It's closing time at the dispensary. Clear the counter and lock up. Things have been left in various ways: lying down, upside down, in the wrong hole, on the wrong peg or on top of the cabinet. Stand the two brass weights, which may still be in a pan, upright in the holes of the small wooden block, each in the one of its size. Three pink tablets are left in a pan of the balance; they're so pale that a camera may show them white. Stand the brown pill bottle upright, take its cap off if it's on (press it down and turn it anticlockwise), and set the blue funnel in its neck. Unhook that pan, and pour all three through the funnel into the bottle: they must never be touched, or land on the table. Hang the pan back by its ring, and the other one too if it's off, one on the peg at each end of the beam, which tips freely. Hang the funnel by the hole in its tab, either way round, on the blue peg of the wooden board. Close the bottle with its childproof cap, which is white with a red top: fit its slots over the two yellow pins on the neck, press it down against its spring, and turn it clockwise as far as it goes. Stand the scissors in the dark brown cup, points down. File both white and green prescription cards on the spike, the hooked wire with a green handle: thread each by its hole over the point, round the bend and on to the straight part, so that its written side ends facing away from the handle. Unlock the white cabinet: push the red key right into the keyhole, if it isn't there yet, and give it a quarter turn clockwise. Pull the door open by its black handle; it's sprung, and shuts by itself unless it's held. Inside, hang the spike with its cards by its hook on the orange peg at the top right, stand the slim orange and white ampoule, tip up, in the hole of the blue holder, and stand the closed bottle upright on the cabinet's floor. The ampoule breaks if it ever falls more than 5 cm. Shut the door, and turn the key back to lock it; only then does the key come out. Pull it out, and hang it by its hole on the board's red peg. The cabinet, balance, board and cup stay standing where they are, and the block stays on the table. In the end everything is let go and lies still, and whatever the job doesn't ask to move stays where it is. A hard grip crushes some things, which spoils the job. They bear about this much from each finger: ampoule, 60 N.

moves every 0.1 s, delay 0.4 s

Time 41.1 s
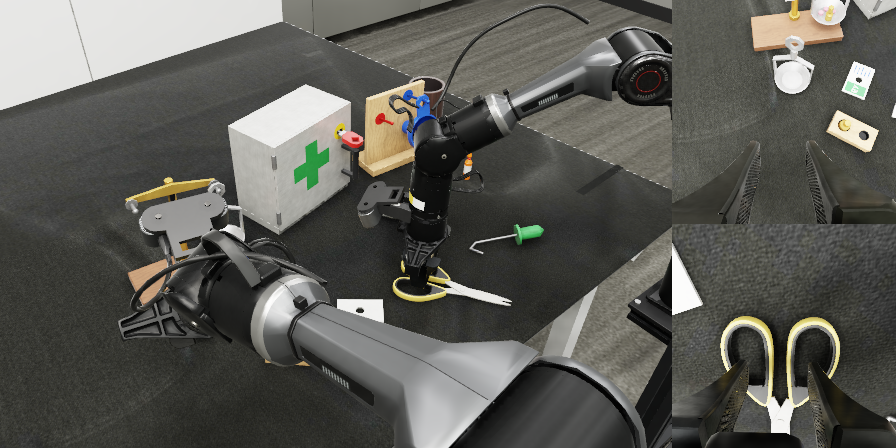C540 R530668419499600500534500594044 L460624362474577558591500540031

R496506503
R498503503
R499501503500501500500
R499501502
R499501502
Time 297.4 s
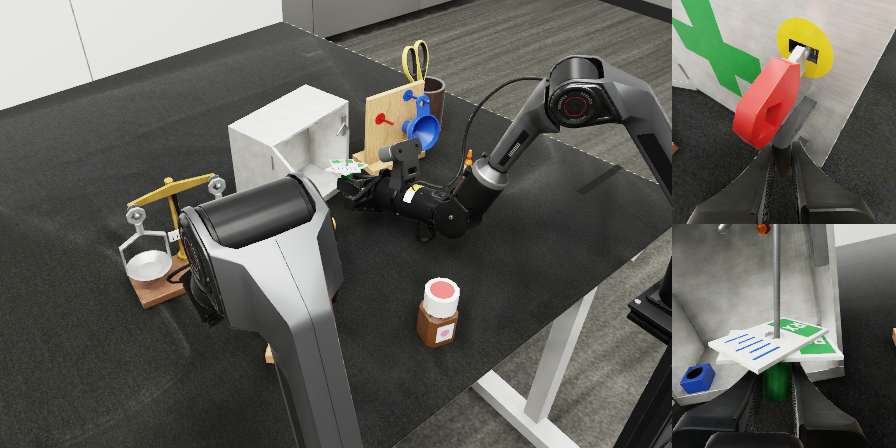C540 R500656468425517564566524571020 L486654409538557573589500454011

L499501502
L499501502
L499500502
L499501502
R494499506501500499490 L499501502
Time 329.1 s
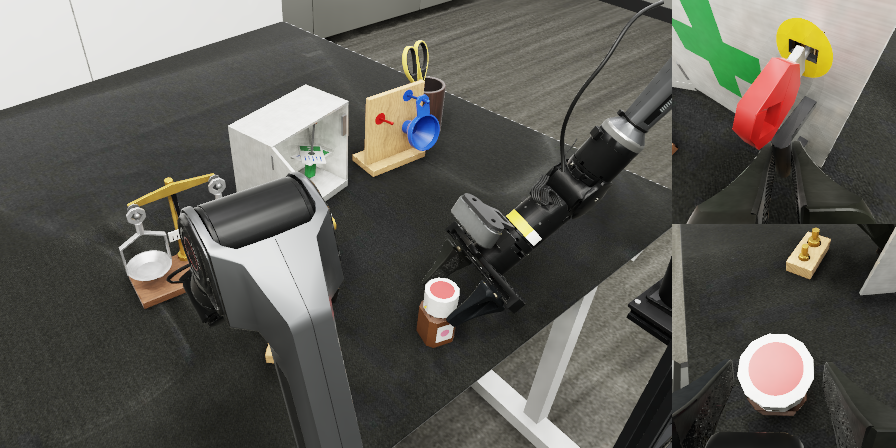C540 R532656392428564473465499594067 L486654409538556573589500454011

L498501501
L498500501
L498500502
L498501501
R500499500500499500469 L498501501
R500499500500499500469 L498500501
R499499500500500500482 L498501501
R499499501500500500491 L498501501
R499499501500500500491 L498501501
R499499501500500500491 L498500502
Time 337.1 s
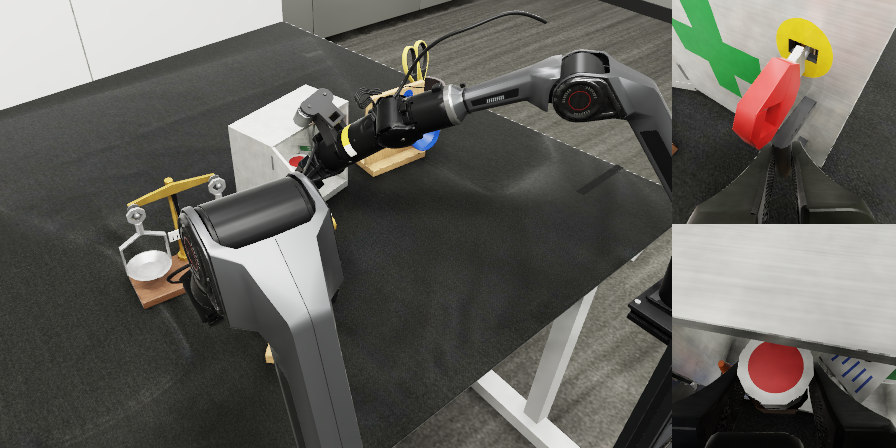C540 R479650465434565538550499587046 L486654409538556573589500454011

R495504502 L498500501
R496501501 L498501501
R497502500 L498501502
R497502499 L498501501
R497501499 L498500501
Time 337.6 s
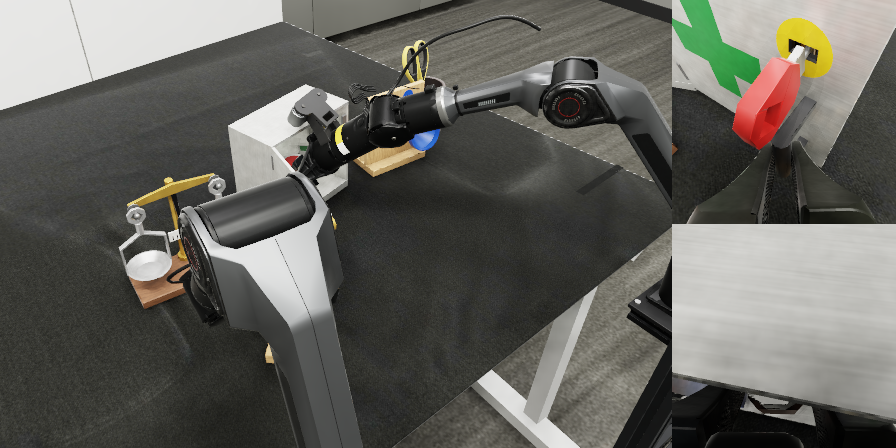C540 R477652467434565538550499587046 L486654409538556573589500454011

R497502499 L498500502
R498501499 L498501502
R498501499 L498501501
L498501501
L498500501
L498501501
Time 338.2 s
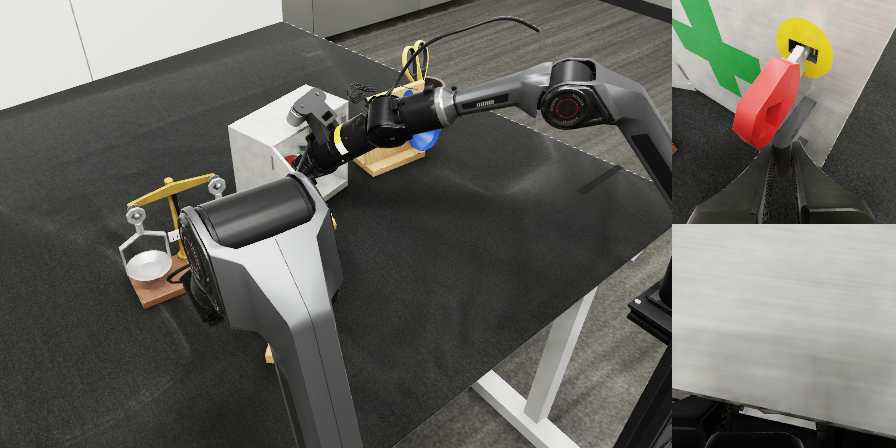C540 R477652467434565538550499587046 L486654409538556573589500454011

L498500502
L498500501
R501501500500500500514 L498501501
R501501500500500500508 L498501501
L498500502
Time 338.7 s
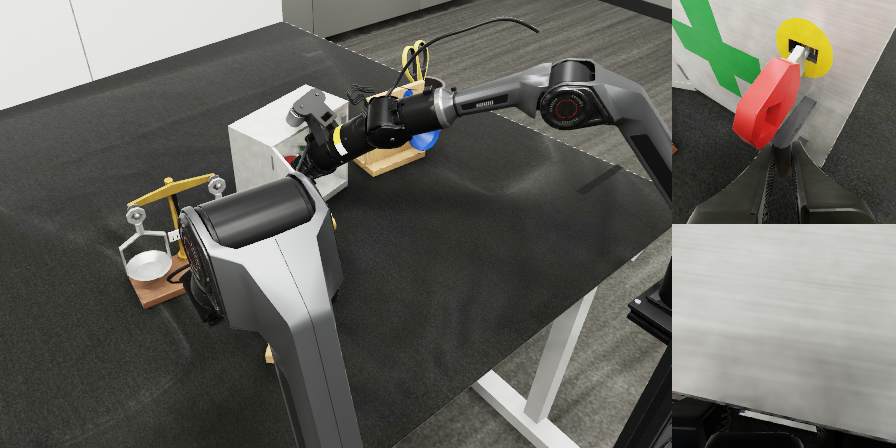C540 R476652467434564538549500587046 L486654409538556573589500454011

R501502500 L498500502
R501502500 L498501501
R502502500 L498501501
R502502500 L498501501
R501502500 L498501501
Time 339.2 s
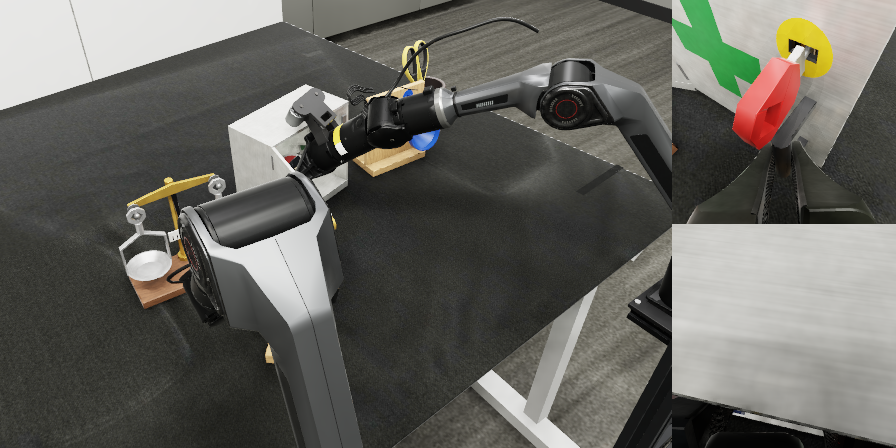C540 R476651467433564538549499587054 L486654409538556573589500454011

L498500501
L498500502
L498501501
L498501501
L498501502
L498501501
L498501501
R507487492500500501500 L498501501
R513473484501499502500 L498501501
R519469478500498503500 L498501501
R519469473499497503500 L498500502
R525472480497499505500 L498501501
R530475488496500506500 L498501501
R528477494495501506500 L498501501
R531468504495502511500 L498500501
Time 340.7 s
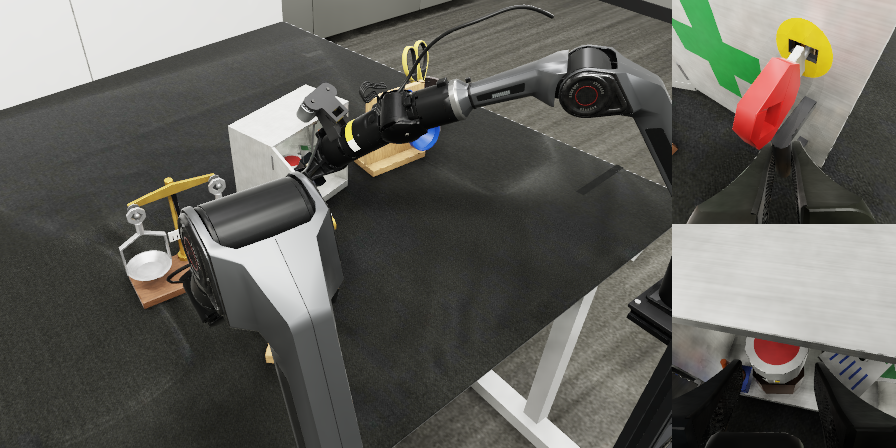C540 R482647464434565538549500587054 L486654409538556573589500454011

R536459514494504515500 L498501501
R542455521494507519500 L498501501
R545453525495509521500 L498501501
R542460520494508522500 L498500501
R539468514493508521500 L498500501
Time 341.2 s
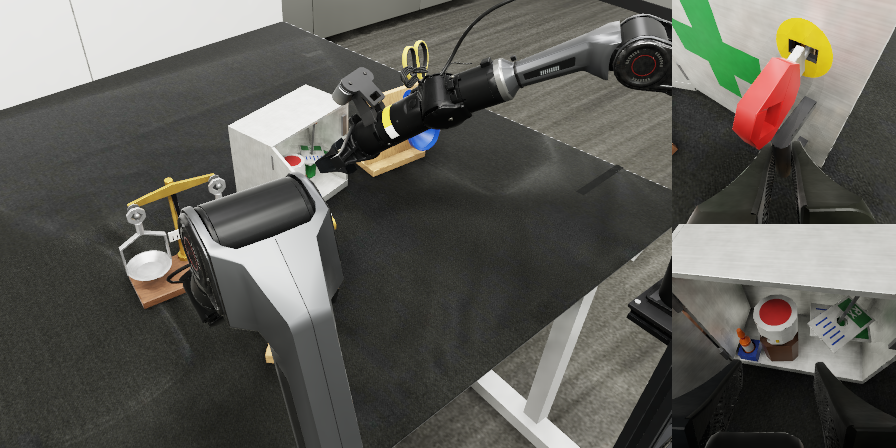C540 R495638460430562535550508586054 L486654409538556573589500454011

R527476508494506517500 L498501501
R527482507493507517500 L498501501
R531485507492508518500 L498500501
R534490506490510520500 L498500501
R535494506488512521500 L498501501
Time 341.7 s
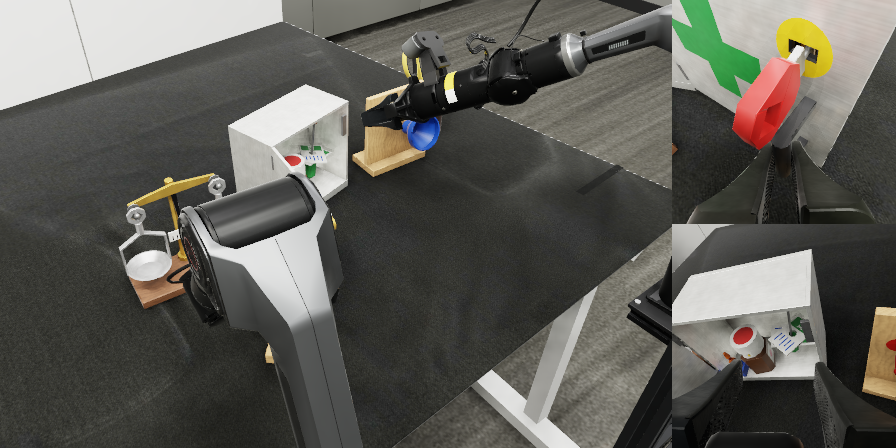C540 R513624470421547539556530577054 L486654409538556573589500454011

R532500504488513520500 L498501501
R531504503488513518500 L498501501
R520500503492509513500 L498501501
R517501502494508511500 L498501501
R515502501495508509500 L498500501
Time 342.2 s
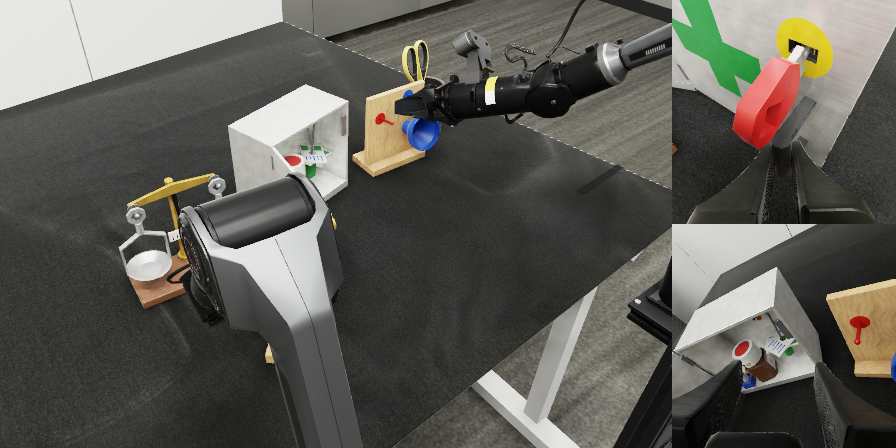C540 R528623472418534545557554562054 L486654409538556573589500454011

R516504501495508508500 L498500501
R514503502496507507500 L498501501
R509498501498505505500 L498501501
R508495502500504505500 L498501501
R508494503500504505500 L498501501
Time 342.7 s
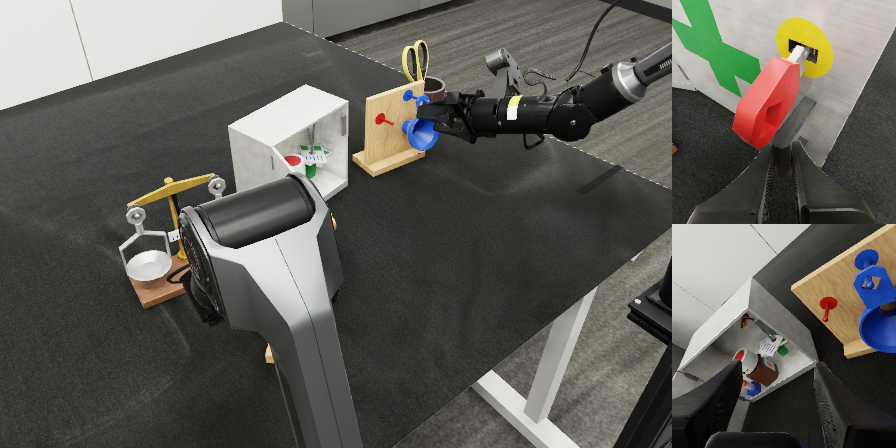C540 R535627472420530551556567548054 L486654409538556573589500454011

R508495503500504505500 L498501501
R509495504500504504500 L498500501
R509495504500504504500 L498501501
R509495503501504504500 L498501501
R506494503501503504500 L498501501
